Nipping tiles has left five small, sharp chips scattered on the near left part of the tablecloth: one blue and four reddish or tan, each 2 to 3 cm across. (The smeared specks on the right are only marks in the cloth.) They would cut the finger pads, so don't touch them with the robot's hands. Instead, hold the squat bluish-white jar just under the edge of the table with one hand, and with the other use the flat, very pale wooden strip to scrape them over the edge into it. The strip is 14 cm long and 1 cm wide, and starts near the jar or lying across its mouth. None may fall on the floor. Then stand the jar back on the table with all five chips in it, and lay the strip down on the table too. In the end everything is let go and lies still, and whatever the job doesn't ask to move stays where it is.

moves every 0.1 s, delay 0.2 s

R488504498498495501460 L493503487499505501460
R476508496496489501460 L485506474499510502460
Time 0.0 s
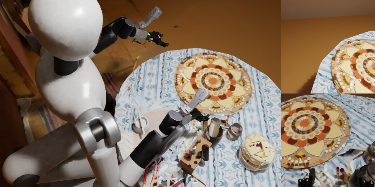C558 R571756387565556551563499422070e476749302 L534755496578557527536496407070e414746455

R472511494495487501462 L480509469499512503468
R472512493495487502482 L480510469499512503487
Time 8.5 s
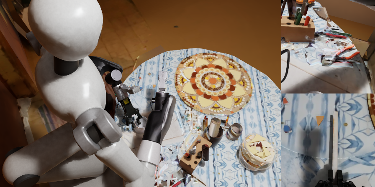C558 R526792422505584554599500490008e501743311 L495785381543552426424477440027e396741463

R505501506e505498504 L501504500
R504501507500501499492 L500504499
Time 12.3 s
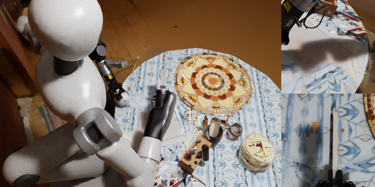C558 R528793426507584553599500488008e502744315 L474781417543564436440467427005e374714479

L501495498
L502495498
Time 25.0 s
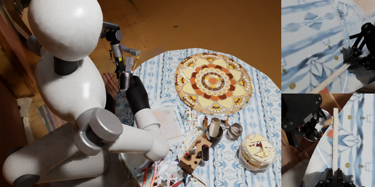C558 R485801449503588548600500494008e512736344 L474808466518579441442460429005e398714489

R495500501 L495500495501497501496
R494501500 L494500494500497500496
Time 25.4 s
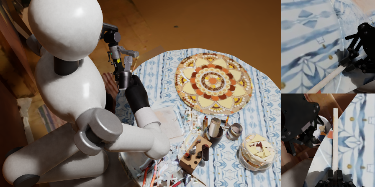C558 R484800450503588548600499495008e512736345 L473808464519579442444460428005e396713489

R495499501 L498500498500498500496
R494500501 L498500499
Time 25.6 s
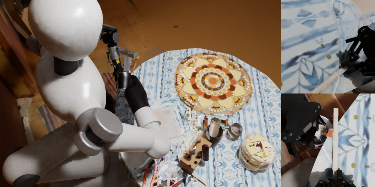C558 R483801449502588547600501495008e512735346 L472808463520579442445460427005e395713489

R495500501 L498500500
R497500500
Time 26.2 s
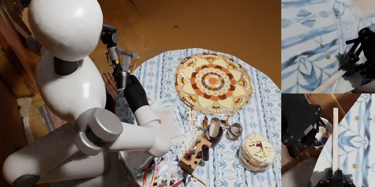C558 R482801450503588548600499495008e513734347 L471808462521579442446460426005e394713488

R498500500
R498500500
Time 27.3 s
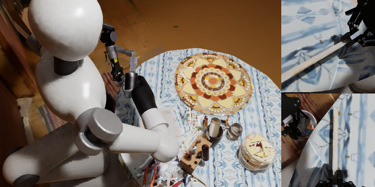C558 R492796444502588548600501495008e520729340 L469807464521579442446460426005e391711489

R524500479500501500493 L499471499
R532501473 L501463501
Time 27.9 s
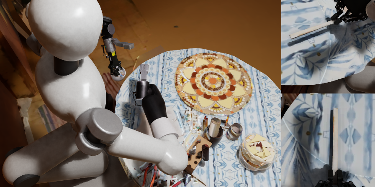C558 R504796432502588547600501494008e526723326 L467794465520579442446459426005e386702491

R522501480 L502475502
R523500481 L510487495499502495496
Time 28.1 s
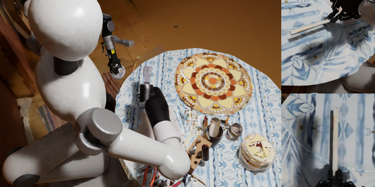C558 R509796428502588548600501494008e528721322 L467787465520579442446459426005e385700491

R524499478 L519493488496503491496
R532500473499502499493 L524492484495503488496
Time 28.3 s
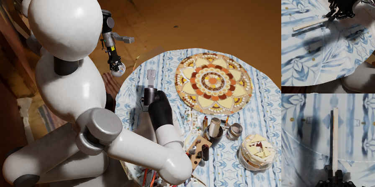C558 R513796424502588548600501493008e528718317 L468783465521578442445460426005e384698491

R522500482 L515496490497502493496
R515504488 L518500488497502492496
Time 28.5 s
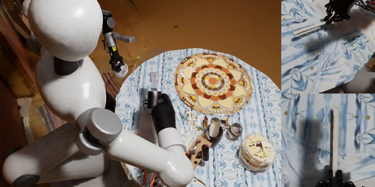C558 R518796419502588548600501493008e529716313 L472781462525575439441462429005e385699491

R511509490 L527501483495503488496
R511509490 L524501483495503489496
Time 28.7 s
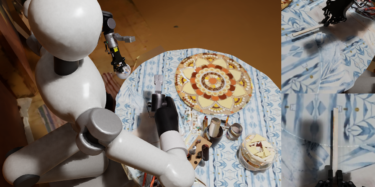C558 R521796416503588548600501492008e529714310 L475781460529572437438464430005e386700491

R507508495 L524501483495503489496
R503507499 L526501484495503488496
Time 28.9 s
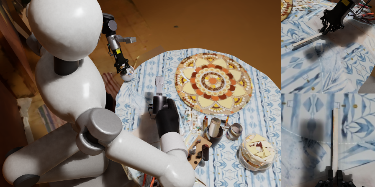C558 R523798414503588548600501492008e529713309 L480781457533567434434467433005e388703491

R502506499 L524501484496503489496
R500503499 L519504487497502492496
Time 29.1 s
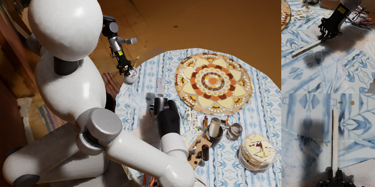C558 R524799414504588548600500492008e529713308 L485781454537562431430470435005e390707490

L515506490497502493496
L513506491497502494496
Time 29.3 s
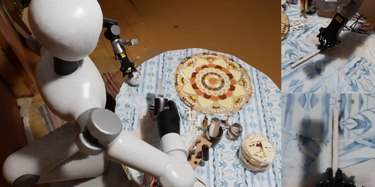C558 R524800414504588548600500492008e529713308 L489781451539559429427473437005e392709490

L510505492498502495496
L506503494499501497496
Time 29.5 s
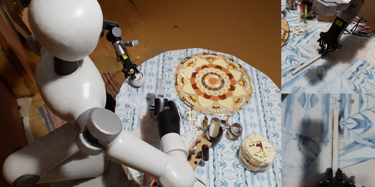C558 R524800413504588548600500492008e529713308 L493782449542554427425476439005e394713489

R500501500500500500519 L502505496
R500501500500500500519 L500508498
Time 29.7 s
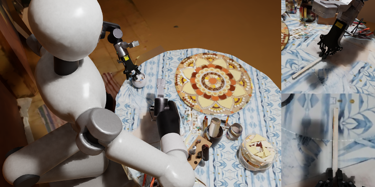C558 R524800413504588548600500492008e529713308 L494783448543552426424477440005e395715488

R500500500500500500515 L500509498
L500507498
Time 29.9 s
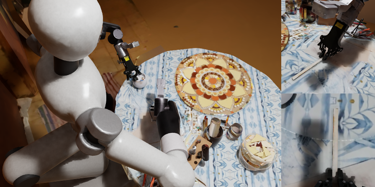C558 R524800413504588548600500492016e529713308 L495784448543552426423478440005e396715488

L500506498
L500507499
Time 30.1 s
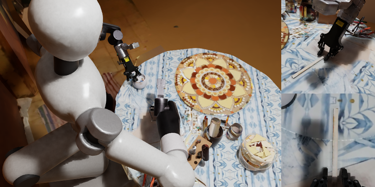C558 R524800413504588548600500492025e529713308 L495785448543552426424477440005e396716487

L500505499
L500502498
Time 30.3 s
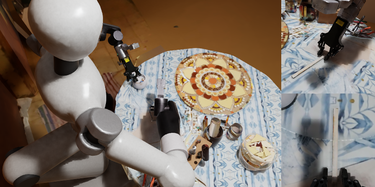C558 R524800413504588548600500492025e529713308 L495786448543552426424478440005e396716487

L500501498
L500501498
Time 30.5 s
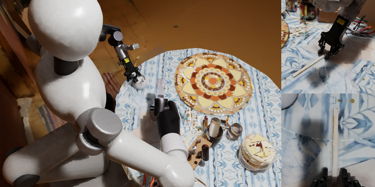C558 R524800413504588548600500492025e529713308 L495787448543552426424478439005e397717487

L499501498
L499501498
L499501498
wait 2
R500487499 L500501499500501500515
R500474499 L500501499500501500515
R503462494 L499490501500500500513
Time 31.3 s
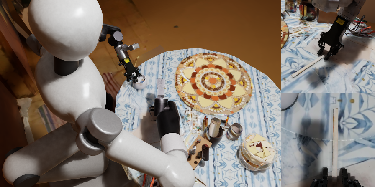C558 R524800413503588547600501492025e529713308 L495787447543552426423478440005e397717487

R503458487 L498480504
R504470488 L491476514504501503500
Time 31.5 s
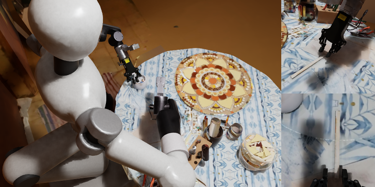C558 R523794413502588547600501492025e529711306 L495786447542551426423477440016e397716487

R505483493 L487480520506502504500
R503491495 L488484521506501504500
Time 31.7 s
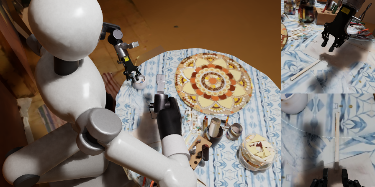C558 R523787410503588547600501493025e530708303 L493782448542552426423477440019e395714488

R503494498 L489490517506501504500
R502498499 L490493515505501503500
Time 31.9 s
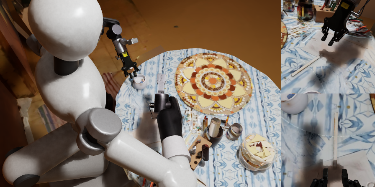C558 R523784409503588548600501492025e529707301 L491778451539556427423477441019e393710490

L492494513504501503500
L494496511503500502500
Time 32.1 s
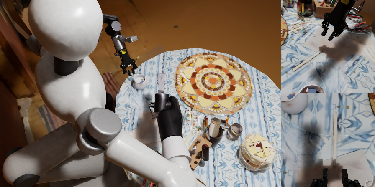C558 R524783409503588548600501492025e529706301 L489777454537560429423477441019e392708490

L496496508503500501500
L495497508503500502500
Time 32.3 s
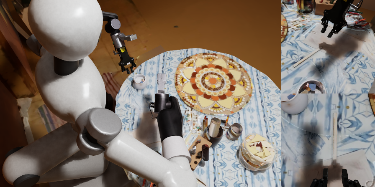C558 R524783409503588548600501492025e529706301 L487776456535562430423477441019e391706491

L497498506
L498498506
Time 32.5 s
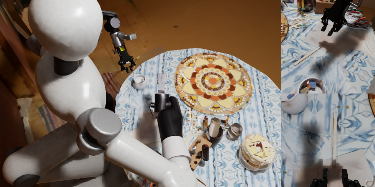C558 R524783408503588548600501492025e529706301 L486775457535564431423477440019e390705491

L497497506502501501500
L496497507502501502500e501490504
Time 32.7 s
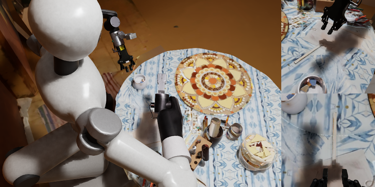C558 R524783408503588548600501492025e529706301 L485775458534565432423477440019e390704491

L498498505e501492503
Re502495501 L499500504
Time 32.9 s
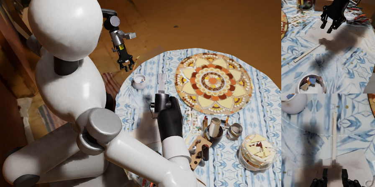C558 R524783408503588548600500492025e529706301 L485774459533565432423477441019e390703492

Re502495501 L500500502
L500500502
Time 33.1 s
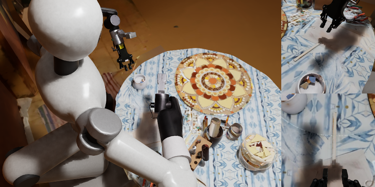C558 R524783408503588548600501492025e529706301 L484774460532566432423477441019e390702492

L500500502
L500500502
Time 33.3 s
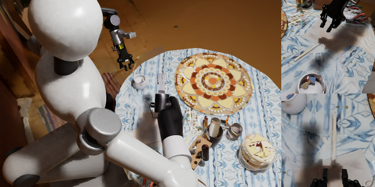C558 R524783408504588548600500492025e530705301 L484774460532566432423477441019e390702492

L500500502
hold
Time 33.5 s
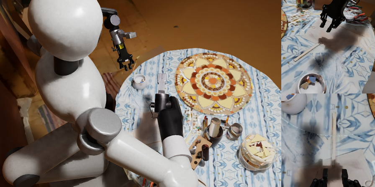C558 R524783408503588548600500492025e530705301 L484774460532566432423477441019e390702492

hold
hold
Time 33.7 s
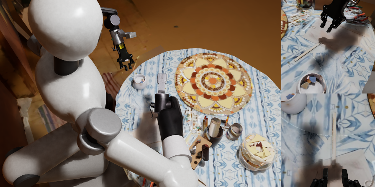C558 R524783408503588548600500492025e530705301 L484773460532566432423477441019e391702492

hold
hold
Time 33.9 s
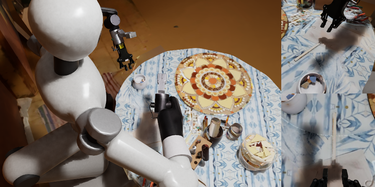C558 R524783408503588548600500492025e530705301 L484773460532566432423477441019e390702492

hold
hold
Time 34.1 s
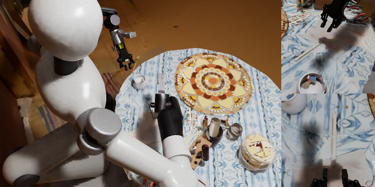C558 R524783408503588548600500492025e530705301 L484773460532566432423477441019e390702492

hold
hold
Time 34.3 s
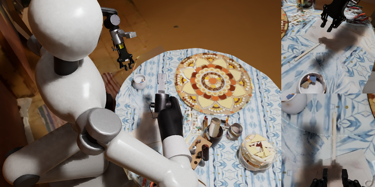C558 R524783408503588548600500492025e530705301 L484773460532566432423477441019e390702492

hold
hold
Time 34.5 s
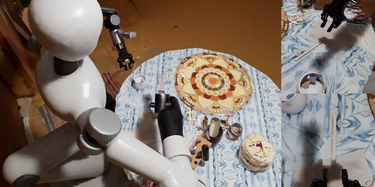C558 R524783408503588548600500492025e530705301 L484774460532566432423477441019e390702492

done
